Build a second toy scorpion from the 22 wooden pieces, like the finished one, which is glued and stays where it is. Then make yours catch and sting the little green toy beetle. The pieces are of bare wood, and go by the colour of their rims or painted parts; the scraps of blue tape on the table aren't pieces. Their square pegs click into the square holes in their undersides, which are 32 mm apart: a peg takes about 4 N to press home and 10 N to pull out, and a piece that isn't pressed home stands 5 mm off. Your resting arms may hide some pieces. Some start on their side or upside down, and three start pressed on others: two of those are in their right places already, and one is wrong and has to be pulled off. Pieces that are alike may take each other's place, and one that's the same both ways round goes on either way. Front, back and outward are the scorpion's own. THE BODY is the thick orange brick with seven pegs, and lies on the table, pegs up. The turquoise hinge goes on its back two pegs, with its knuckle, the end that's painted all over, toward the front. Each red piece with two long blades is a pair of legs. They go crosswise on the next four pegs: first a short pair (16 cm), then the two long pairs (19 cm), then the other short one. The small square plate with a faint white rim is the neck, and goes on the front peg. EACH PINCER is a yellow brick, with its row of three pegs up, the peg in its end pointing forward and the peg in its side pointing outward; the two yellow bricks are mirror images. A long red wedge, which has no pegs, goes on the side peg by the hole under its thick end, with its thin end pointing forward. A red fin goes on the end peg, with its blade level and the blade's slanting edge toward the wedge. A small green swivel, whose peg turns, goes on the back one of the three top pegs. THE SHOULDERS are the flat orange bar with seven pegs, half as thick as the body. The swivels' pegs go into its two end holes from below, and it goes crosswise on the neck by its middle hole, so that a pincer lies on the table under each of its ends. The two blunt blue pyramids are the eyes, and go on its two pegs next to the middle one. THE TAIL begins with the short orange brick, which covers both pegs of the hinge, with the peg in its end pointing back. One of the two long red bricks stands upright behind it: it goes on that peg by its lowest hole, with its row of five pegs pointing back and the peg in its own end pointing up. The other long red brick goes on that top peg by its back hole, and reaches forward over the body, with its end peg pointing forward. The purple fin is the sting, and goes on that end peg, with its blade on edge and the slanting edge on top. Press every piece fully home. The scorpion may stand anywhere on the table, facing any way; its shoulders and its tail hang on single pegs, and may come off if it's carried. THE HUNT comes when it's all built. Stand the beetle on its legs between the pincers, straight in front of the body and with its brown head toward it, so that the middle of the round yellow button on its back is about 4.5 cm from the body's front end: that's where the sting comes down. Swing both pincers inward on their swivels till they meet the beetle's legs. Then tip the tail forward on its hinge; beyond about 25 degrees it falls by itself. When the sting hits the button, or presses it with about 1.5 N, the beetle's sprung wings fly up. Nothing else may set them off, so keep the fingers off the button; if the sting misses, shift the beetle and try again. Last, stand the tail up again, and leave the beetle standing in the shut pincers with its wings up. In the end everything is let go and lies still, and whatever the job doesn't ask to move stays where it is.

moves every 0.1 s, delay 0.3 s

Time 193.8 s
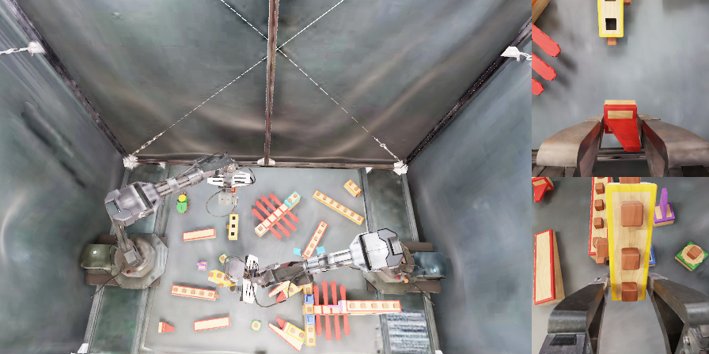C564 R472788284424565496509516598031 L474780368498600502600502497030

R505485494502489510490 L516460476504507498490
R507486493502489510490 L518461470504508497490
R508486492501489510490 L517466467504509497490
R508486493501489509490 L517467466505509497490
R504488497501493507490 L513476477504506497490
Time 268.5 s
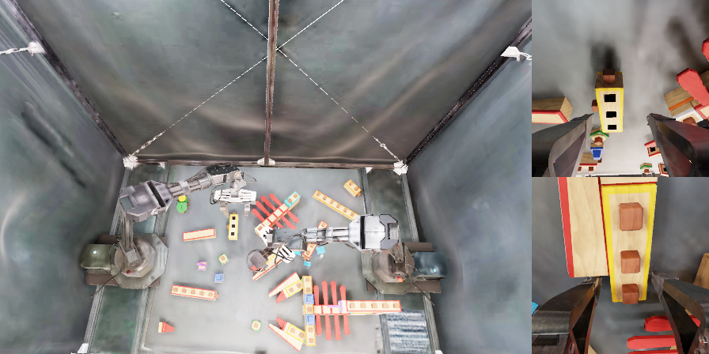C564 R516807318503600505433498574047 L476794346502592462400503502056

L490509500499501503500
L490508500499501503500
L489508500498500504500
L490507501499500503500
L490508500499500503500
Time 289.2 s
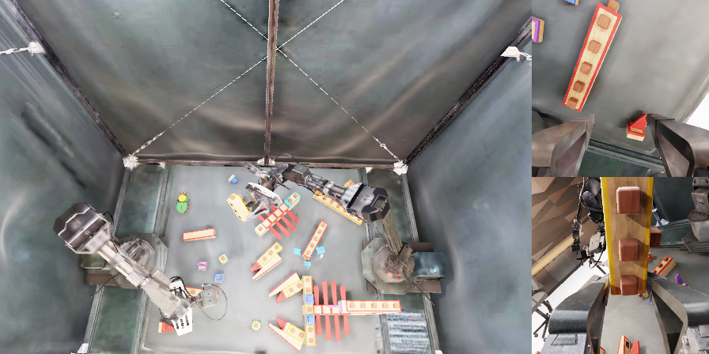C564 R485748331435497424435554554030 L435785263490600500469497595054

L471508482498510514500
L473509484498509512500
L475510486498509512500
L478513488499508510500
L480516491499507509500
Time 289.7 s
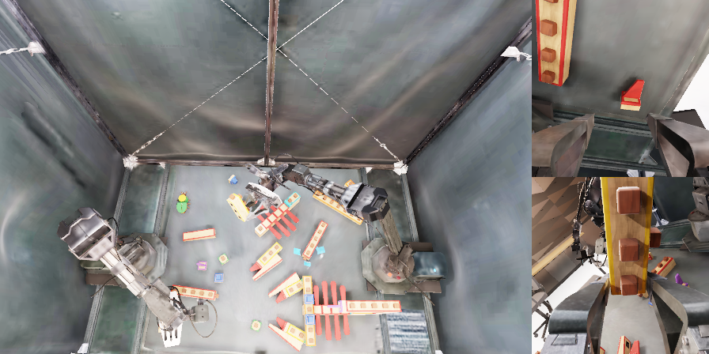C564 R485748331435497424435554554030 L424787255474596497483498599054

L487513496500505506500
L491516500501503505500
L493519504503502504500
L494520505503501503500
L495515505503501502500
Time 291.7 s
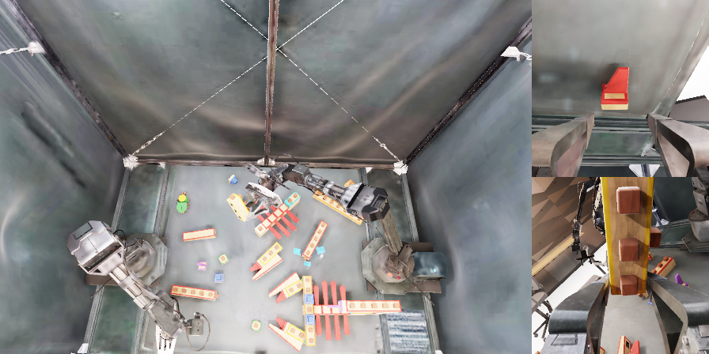C564 R485748331435497424435554554030 L417798248462592495492502600054

L496506507503501502500
L496506506503501502500
L496506507503501502500
L496506507503501502500
L496506506503501502500
L496506507503501502500
L496506507503501502500
L496505506503501502500
L496506507503501502500
L496506506503501502500
L496506506503501502500
L497505506503501502500
L496506506503501502500
L496506506503501502500
L496506506503501502500
L496506507503501502500
L495510508503501502500
L495515510504502503500
L494521510504502503500
L493524510504501503500
L494523509504501502500
L495522509503501502500
L495518507503501502500
L495515507503501502500
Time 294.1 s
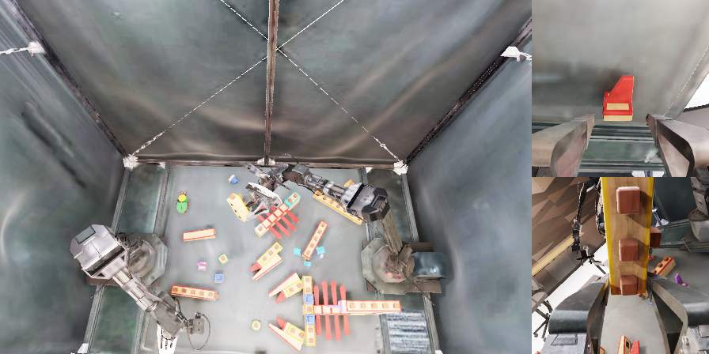C564 R485748331435497424435554554030 L416803249461592497493501600054

L494511508503501503460
L494507508503501503460
L494506508503501502460
L495506507503501502470
L495506508503501502470
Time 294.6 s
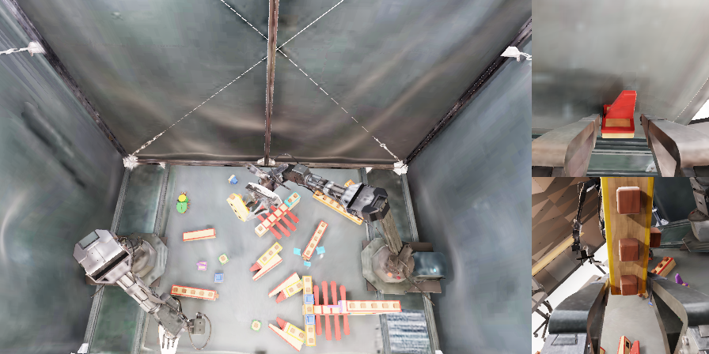C564 R485748331435497424435554554030 L416807249461592497493500600036

L495506507503501502470
R499503499500500498490 L495506508503501502490
R498506498501501496490 L495506507503501502490
R497511495502501494490 L495506507503501502490
R497515492503501492490 L495506507503501502490
R497521490504502488490 L495506508503501502490
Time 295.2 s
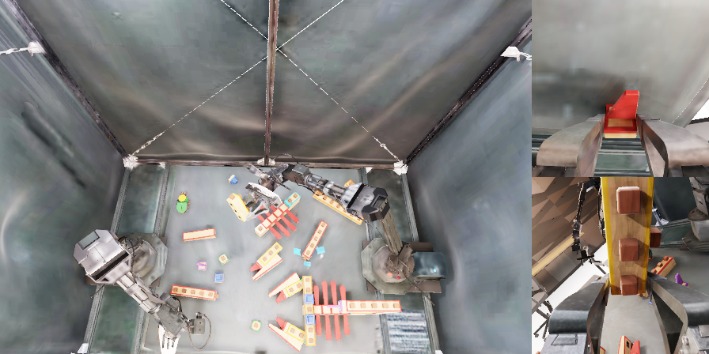C564 R485748331434497425436555554030 L416807249461592497493500600030

R497525489505503486490 L495506508503501502490
R497531489506504484490 L495506508503501502490
R497535489507505482490 L495506508503501502490
R499538490509506481490 L495506508503501502490
R500540492510506481490 L495506507502501502490
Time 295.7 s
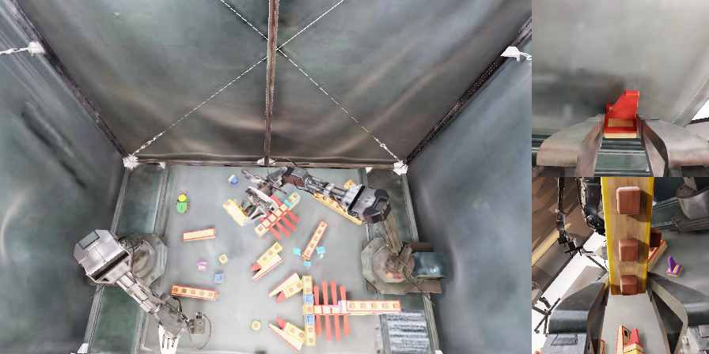C564 R483755328432511427447561559030 L416807249461592497493500600030

R502540494511507481490 L494506508503501502490
R504540496512508482490 L495506507503501502490
R506538499513509483490 L495506508503501502490
R506537501514509484490 L495506507503501502490
R507534504516510486490 L494506508503501502490
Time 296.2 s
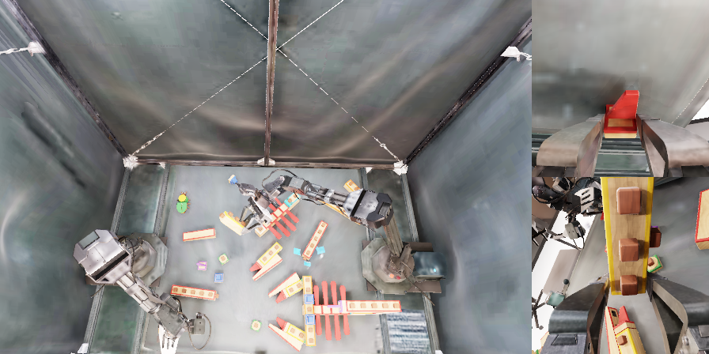C564 R482771325433540437472564571030 L416807249461592497493500600030

R508532505517510488490 L495506507503501502490
R508528508518511490490 L495506508503501502490
R508525511518511491490 L495506507503501502490
R506519512519511494490 L495506508503501502490
R505515514521510497490 L495506507503501502490
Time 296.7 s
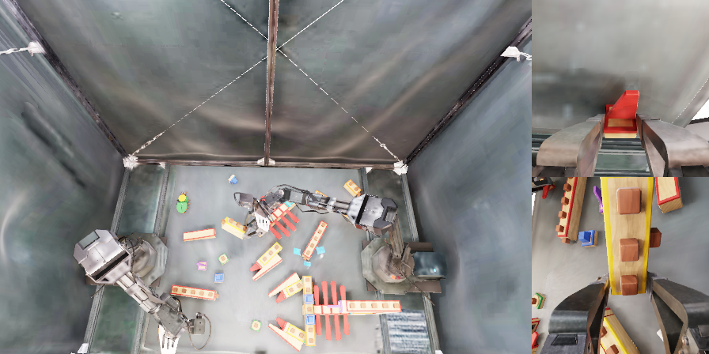C564 R484785326436565459497551586030 L416807249461592497493500600030

R503507513522509501490 L495506508503501502490
R501502512522509503490 L495506508503501502490
R498494509521508507490 L495506507503501502490
R495488505520505510490 L495506507503501502490
R493481499519503513490 L495501507503501502490
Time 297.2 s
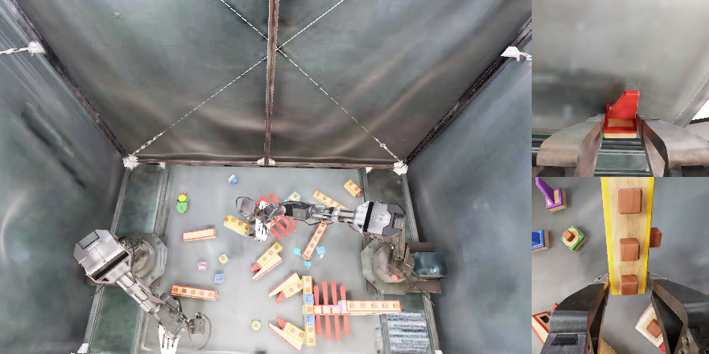C564 R485790332435576490515525596030 L416807249461592497493500600030

R492476496517502515490 L495496508503501502490
R490472488515499518490 L496485506
R491472485513498517490 L497477505
R494482485509496513490 L499483504
R494480480507493514490 L507477503500502497490
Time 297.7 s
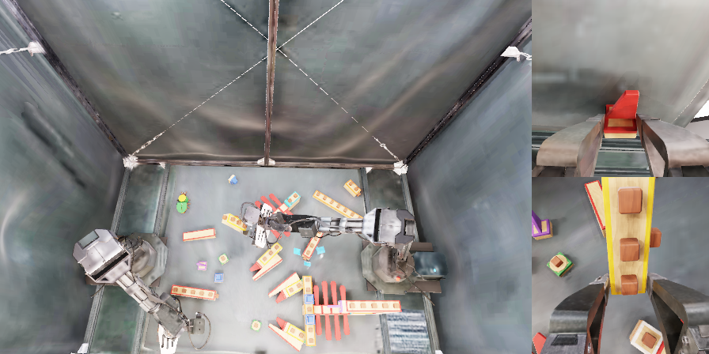C564 R482781332423562515521503598030 L416806250460592498493499600030

R495476474508491516490 L514469504500503494490
R495473469507490516490 L524466506501502490490
R497479464505489515490 L529471509502501487490
R498484467503490513490 L531476511502500487490
R501488469502490512490 L534479513503499485490
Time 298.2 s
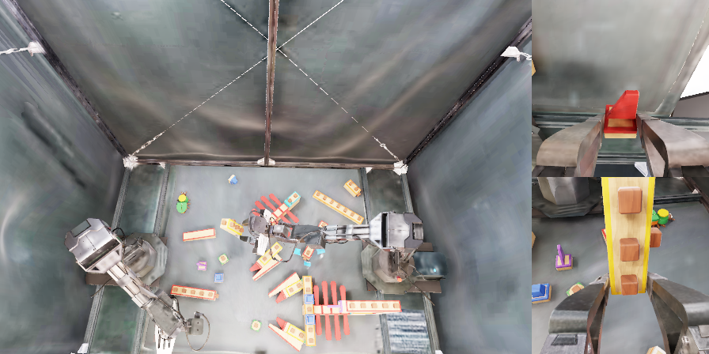C564 R478769324410540516516497599030 L418794250465593498496501600030

R502489467501490511490 L536481515504498484490
R503491469501490509490 L534485514504499486490
R504493468500490509490 L534485515504498485490
R506496469499490509490 L537483516504497484490
R506497472499490507490 L534485516503498485490
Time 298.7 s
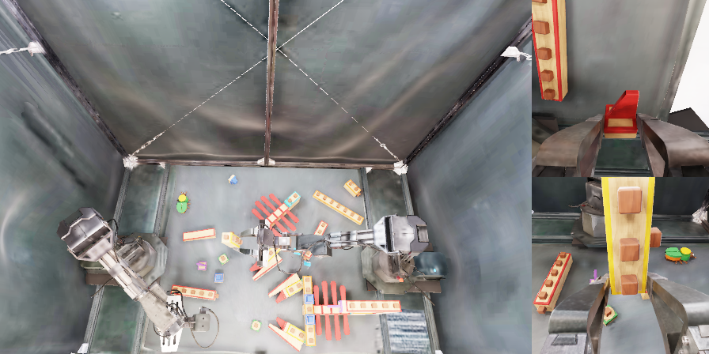C564 R478760311402521505504496600030 L431783253486599499496500600030

R507500471499490506490 L535484516503498485490
R508503472499490506490 L536482517504497484490
R508504474498491505490 L534483515504497485490
R508509475498491504490 L533481516503497485490
R509516476498491503490 L535479517503497484490
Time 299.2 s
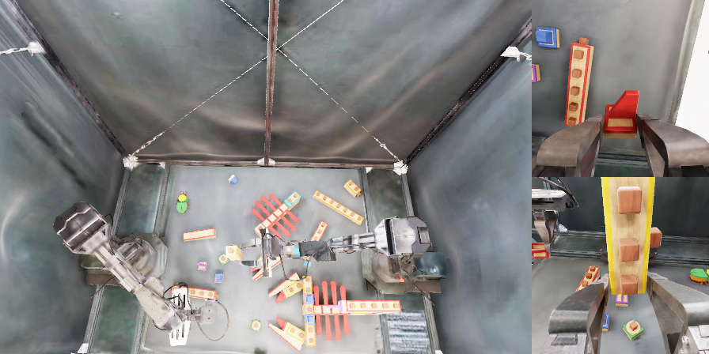C564 R479756300401509492492497600030 L445776259508600502493499600030

R508519477498491502490 L533480517503497484490
R507525481498493500490 L533477517504497484490
R507529484498494499490 L533476518504497484490
R507531487498495498490 L531477517504496485490
R505530490498496498490 L530476518504497484490
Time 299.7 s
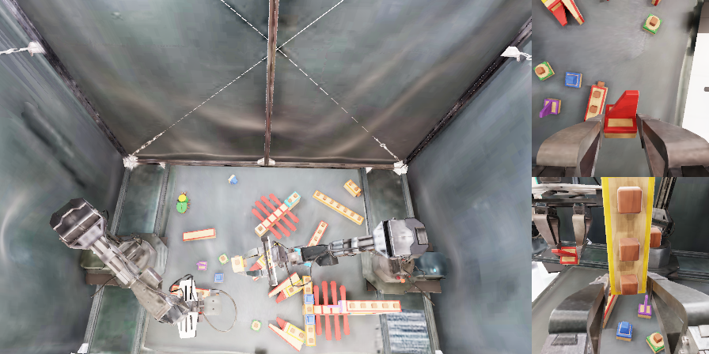C564 R482755291402499481481499598030 L458766264530595505489499599030

R504531493499497497490 L530473519504497483490
R504530495499498497490 L529474518504497485490
R504528495500498497490 L528472519504496484490
R503527496500498497490 L528470521504496483490
R503524495500498497490 L525473519504497485490
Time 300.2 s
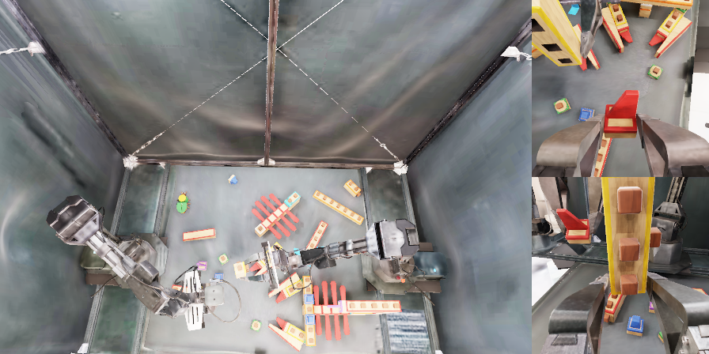C564 R483761288403497477477501597030 L469755270551586509484499599030

R504523496501498498490 L524472520505497484490
R504521497 L525470521505496483490
R504519497 L520477518505497487490
R504518497500499497490 L518477519505497487490
R503516497500499497490 L519474519505497485490
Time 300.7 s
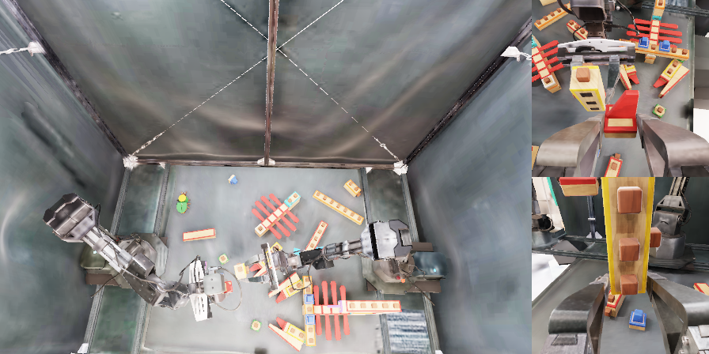C564 R483765288403497476476501597030 L478743277568572514479500598030

R503516497500499497490 L519476520505497483490
R504517497501499497490 L517481520506497484490
R504517496501498497490 L514492518506498486490
R504516496501498497490 L512500515506499488490
R503516497500499497490 L508514511506500492490
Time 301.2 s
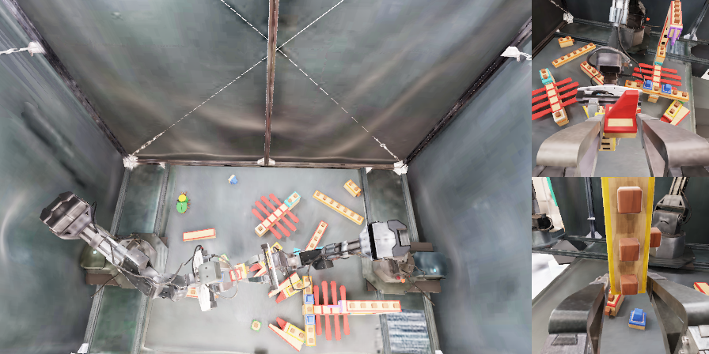C564 R483765288403497477477501597030 L485731284582554519475503597030

R503516497500499497490 L505523508506500496490
R504516496500499497490 L503521505505500499490
R504517496500498497490 L503519505504500500490
R504517496500498497490 L503519504504500501490
R504516497501498497490 L503520504504500501490
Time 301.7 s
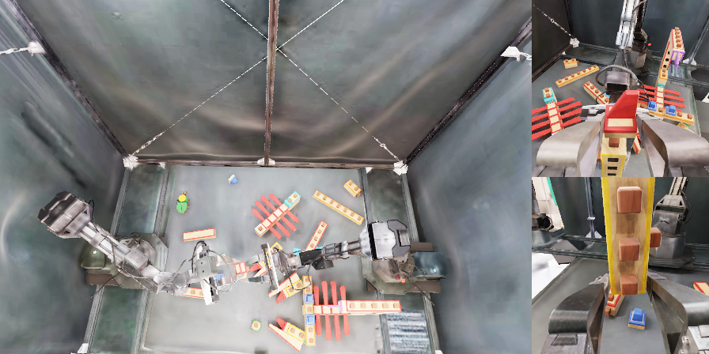C564 R483766288403497477477501597030 L488732288589540521475504597030

R503515497501499497490 L503516504504500501490
R503515497500499497490 L503515504504500501490
R503515498 L503516503504499502490
R503514497 L503517503504499502490
R504515496501499497490 L503515504504499502490
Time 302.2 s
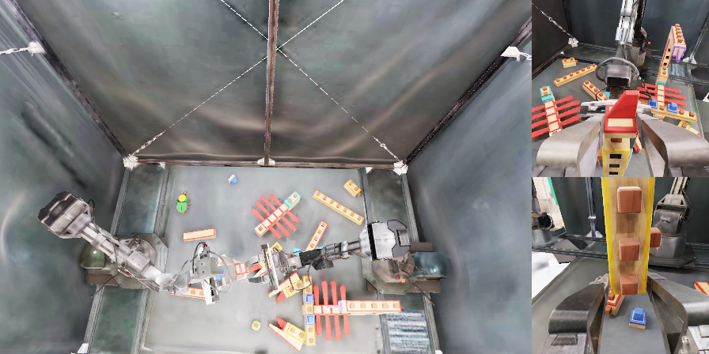C564 R483766288403497476476501597030 L488736288590539521476504597030

R504514497 L502514503504500502490
R503515498 L503514503503500501490
R504514496 L503512503504500501490
R504514497 L503511503504499502490
R504514497 L502509504504499502490
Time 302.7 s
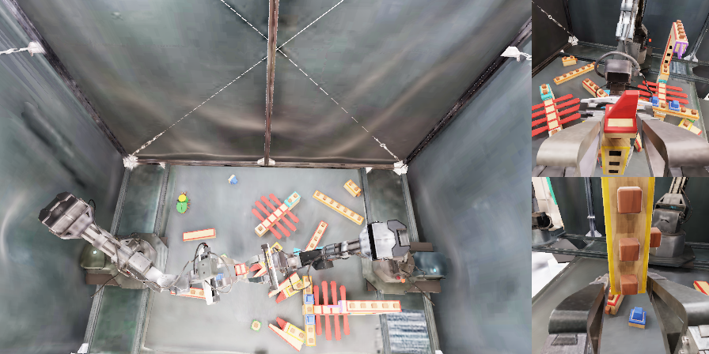C564 R483766288403498477477501597030 L488739288590539521476504597030

R503513496 L502509503503499502490
R503513496 L502508503503499502490
R503513496 L502508503503499501490
R503513497 L502509503503499502490
R503513496 L502508503504500502490
R503512497 L502508503504500502490
R503512497 L503508503504499502490
R503511497 L503509504504499502490
